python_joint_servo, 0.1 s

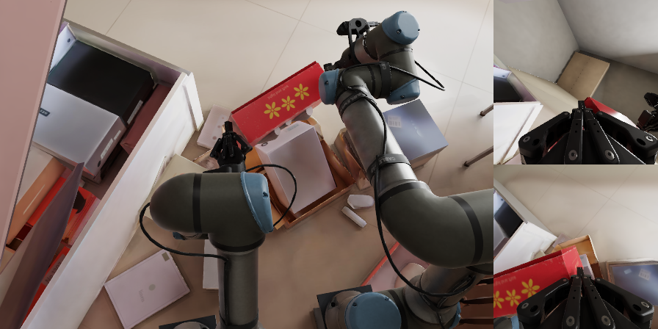R joints -91 -107 -92 -56 107 -4, 659 -297 570, 28 28 -92, 12 -96 -25, 0. L joints -100 -133 -131 92 94 -32, 552 22 572, 98 -9 17, -17 -84 52, 0. Camera 52 63 1579, 35 -7 -93, -18 -98 0
right.servo_j([-1.584, -1.868, -1.602, -0.980, 1.866, -0.073])
right.gripper.move(0.000)
left.servo_j([-1.740, -2.325, -2.289, 1.612, 1.648, -0.554])
left.gripper.move(0.000)

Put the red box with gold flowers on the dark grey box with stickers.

right.servo_j([-1.597, -1.857, -1.626, -0.966, 1.875, -0.079])
left.servo_j([-1.758, -2.337, -2.281, 1.613, 1.636, -0.554])
